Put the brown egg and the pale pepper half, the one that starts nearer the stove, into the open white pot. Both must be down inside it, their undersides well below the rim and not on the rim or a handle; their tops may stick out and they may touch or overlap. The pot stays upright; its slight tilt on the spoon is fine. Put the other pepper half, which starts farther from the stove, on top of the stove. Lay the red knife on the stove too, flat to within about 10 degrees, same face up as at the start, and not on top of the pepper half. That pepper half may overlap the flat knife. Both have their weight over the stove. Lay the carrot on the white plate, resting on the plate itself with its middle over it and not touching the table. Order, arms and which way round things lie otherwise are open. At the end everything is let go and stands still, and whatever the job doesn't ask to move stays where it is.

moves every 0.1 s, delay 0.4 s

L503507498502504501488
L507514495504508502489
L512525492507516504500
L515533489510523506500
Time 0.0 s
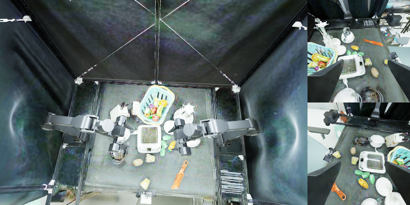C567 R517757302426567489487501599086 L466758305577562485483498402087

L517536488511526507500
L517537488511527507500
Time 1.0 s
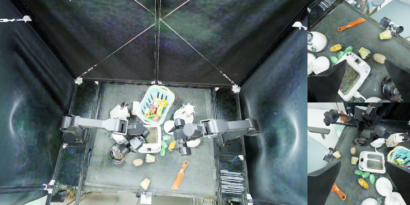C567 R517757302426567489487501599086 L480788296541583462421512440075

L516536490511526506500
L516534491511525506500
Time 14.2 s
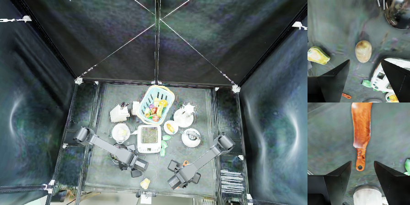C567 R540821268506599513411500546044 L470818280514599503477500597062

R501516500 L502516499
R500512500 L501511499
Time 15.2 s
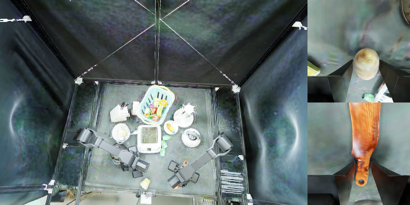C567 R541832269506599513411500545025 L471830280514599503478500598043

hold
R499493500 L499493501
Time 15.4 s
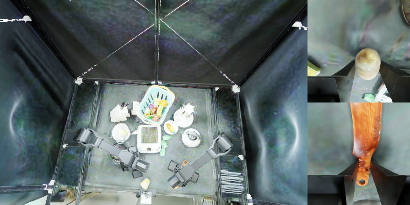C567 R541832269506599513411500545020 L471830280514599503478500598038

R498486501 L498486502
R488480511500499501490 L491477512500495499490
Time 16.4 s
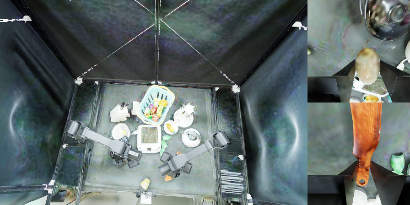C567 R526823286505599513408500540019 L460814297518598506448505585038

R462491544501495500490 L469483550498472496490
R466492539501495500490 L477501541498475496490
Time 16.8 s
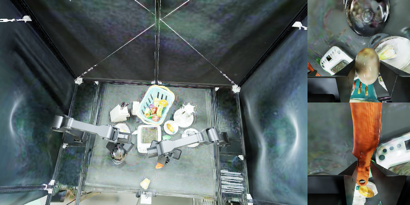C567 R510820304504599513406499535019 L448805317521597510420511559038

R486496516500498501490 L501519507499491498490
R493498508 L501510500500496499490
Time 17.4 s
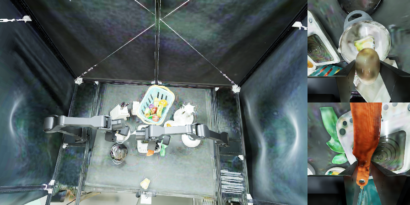C567 R498818319504599514404500529019 L441811331522596515406517528038

hold
R499503500 L502505501499500500490
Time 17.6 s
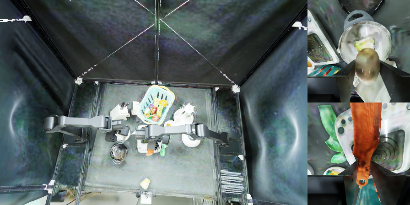C567 R498818319504599514404500528019 L441811331522596515406517528038

R499507500 L504511501497501500490
R500512501 L505516501
R501514501 L505520501497501500490
R500511501 L504517501
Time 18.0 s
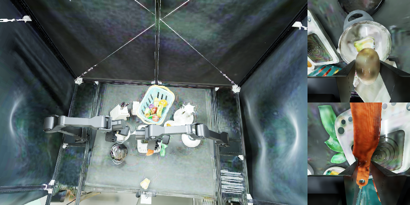C567 R498818319504599514404500528019 L441811331522596515406517528038

R500508501 L502513501
R500504500500500499519 L501507500500500500518
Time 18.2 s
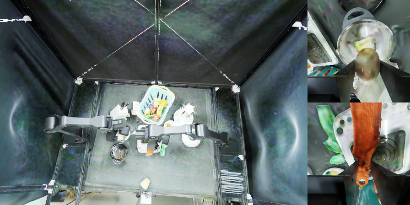C567 R497819319504599514404500528019 L442814331522597514406518529038

R500502500500500500519 L501503500500500500518
R500501500500500500514 L500501500500500500513
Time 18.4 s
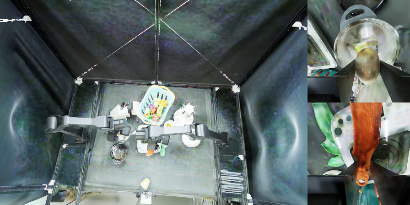C567 R498822319504599514404500528019 L443818331522597512406518529038

hold
R500492499 L499493499
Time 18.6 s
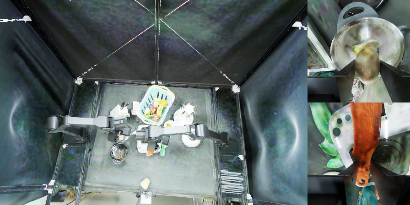C567 R497823320504599514404500528021 L443820331522597511406518529039

R500486497 L499486499
R496483483497501502525 L496476497
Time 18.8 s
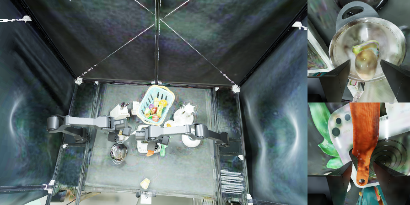C567 R498824320504599514404500528038 L443820331522597511406518529053

R494483467494502503525 L494469495500499499500
R490490451487505505514 L488462487501500496517
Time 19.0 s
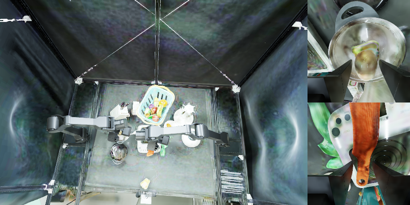C567 R497824320504599514404500528038 L443820331522597511406518529053

R489496442483506506500 L483460479501500495517
R488499440481507507500 L482469475500500495506
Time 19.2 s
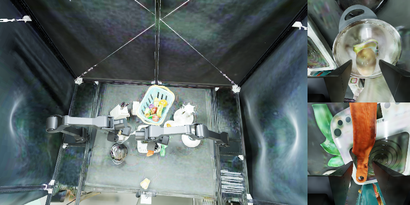C567 R497819318504599514404500528049 L443816331523597511406519529053

R486500440481507508500 L482478475500499496500
R487501440481507507500 L486487481
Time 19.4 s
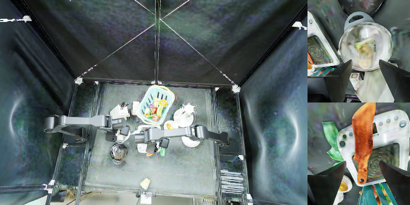C567 R495817308501600506405499531064 L441808329524596512406520529063

R487501439481507507500 L490491487500500498500
R487500440483506507500 L495496493
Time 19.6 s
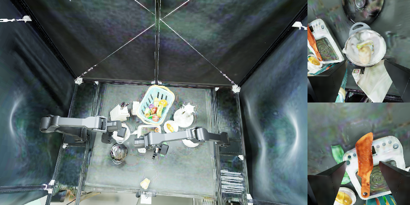C567 R493817299497600496406498535064 L438802325527595512407522530071

R487499440485505506500 L499498498
R489499448491503503500
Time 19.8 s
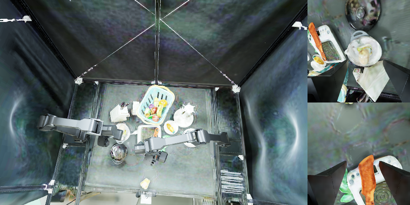C567 R490817287491598484408498540064 L435799320529595513407525529069

R491500456497502501500
R493500468
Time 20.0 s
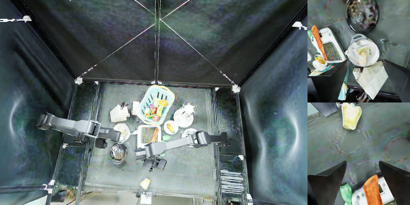C567 R487818272483594470411499546064 L433797318531594513408526530069

R495500479
R497500491
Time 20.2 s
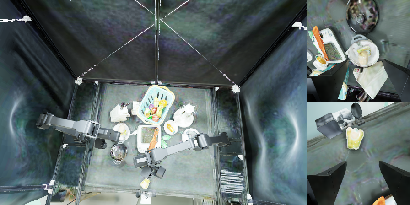C567 R485818263480591465412499548064 L433797318531594513408526529069

R499499497
hold
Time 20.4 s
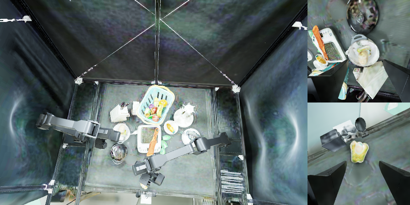C567 R483818255479591464412499548064 L433797318531594513408526529069

hold
hold
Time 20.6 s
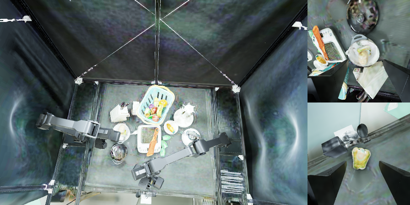C567 R483818251479591464412499548064 L433797318531594513408526529069

hold
R499505499
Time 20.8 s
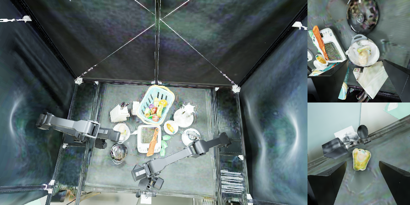C567 R482818251479591464413499549064 L433797318531594513408526529069

R499510498
R498517497
R496521496
R497523495
R497521495500501500500
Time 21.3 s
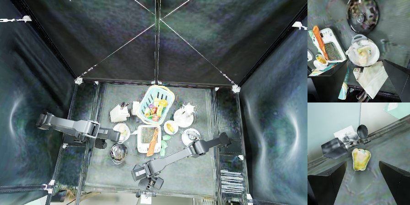C567 R482819251479591464413499549064 L433797318531594513408526529069

R498515497
R498511498
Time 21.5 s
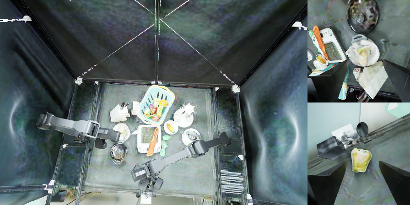C567 R482823250479591464413499549064 L433797318531594513408526529069

R499506498
R499503499
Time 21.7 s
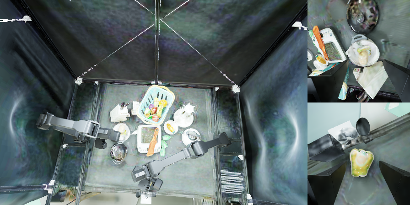C567 R481827249479591464413499549064 L433797318531594513408526529069

R500501500500500500464
R500500500499500500464
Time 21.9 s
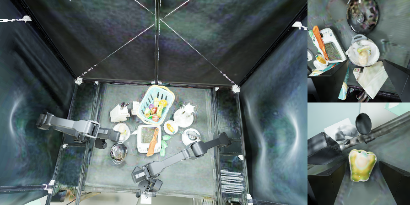C567 R481830249479591464413499550064 L433797318531594513408526529069

R500501500500500500480
R500500500500500500486
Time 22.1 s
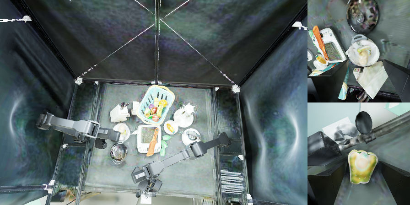C567 R481831248479591464413499549064 L433797318531594513408526529069

R500500500500500500486
R500499500500500501486
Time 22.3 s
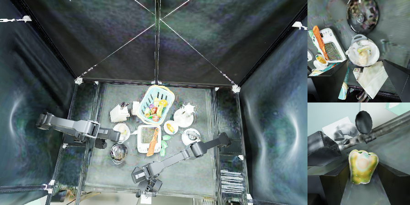C567 R481831248479591464413499549046 L433797318531594513408526529069

hold
hold
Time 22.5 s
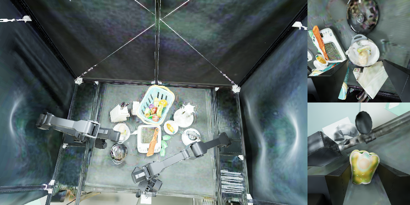C567 R481831248479591464413499550042 L433797318531594513408526529069

hold
hold
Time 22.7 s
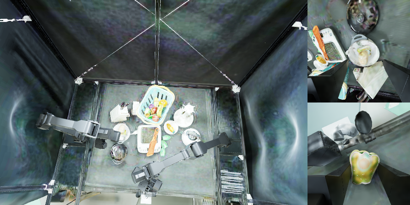C567 R481831248479591464413499550042 L433797318531594513408526529069

hold
hold
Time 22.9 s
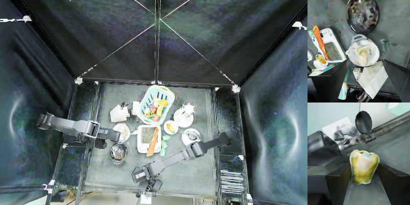C567 R481831248478591464413499550042 L433797318531594513408526529069

hold
R501493502
R502487503
R502477512
R502471520500501500490
R500476537500503500490
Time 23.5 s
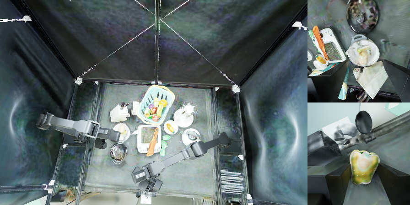C567 R481831248479591464413499550042 L433797318531594513408526529069

R497482549500504500490
R496491557500505500490
